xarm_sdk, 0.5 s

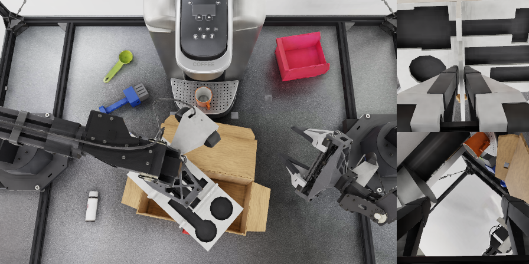R -7 -183 163, 68 63 -38, -65 27 -71, 67. L -79 78 180, 3 1 -100, -66 -75 -3, 4. Camera -165 1 815, 27 2 -96, 1 -100 -2
right.set_servo_cartesian([-6.9, -183.1, 163.4, -118.3, 36.0, -64.7])
right.set_gripper_position(796)
left.set_servo_cartesian([-79.4, 77.9, 179.5, -178.4, -1.0, -41.3])
left.set_gripper_position(49)

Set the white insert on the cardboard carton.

right.set_servo_cartesian([28.1, -194.3, 155.6, -129.7, 44.2, -79.5])
right.set_gripper_position(808)
left.set_servo_cartesian([-81.3, 81.7, 161.4, -178.8, -1.3, -43.3])
left.set_gripper_position(0)
